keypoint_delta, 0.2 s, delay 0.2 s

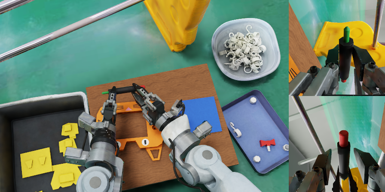R -28 907 362, -62 16 77, -11 95 -29, 36. L -90 900 355, 9 30 95, 10 -95 29, 18. Camera 1193, 0 94 35, 100 0 0

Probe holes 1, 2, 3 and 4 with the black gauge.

R543506476482486484501482509 L500500500498513496502487504
